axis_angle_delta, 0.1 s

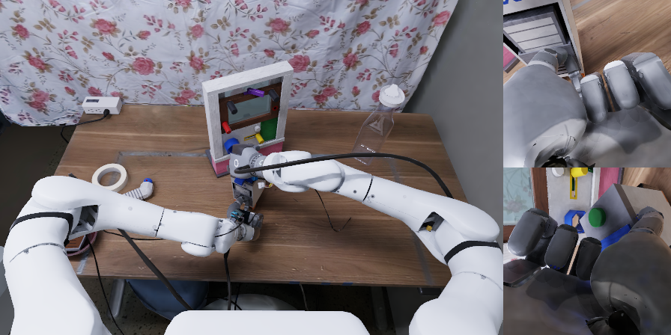R 563 8 181, 58 -30 -76, -48 -88 -1, 70, tips -48 -129 235, -47 -216 236, -13 -144 135, 8 -147 132, 29 -154 129. L 513 23 84, 94 -34 -2, -19 -46 -87, 0, tips -51 161 218, -53 167 219, -25 147 126, -5 153 128, 13 161 121. Camera -9 17 968, 59 -1 -81, 1 -100 2

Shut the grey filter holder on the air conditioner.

right position: -0.1 0.0 -0.2; rotation: -0.38 0.81 0.45 0.3; gripper: 2.7; thumb: 0.0 0.0 0.0; index: 0.0 0.1 0.0; middle: 0.0 0.0 0.0
left position: 0.2 -0.1 -0.1; rotation: 0.41 0.78 0.47 0.2
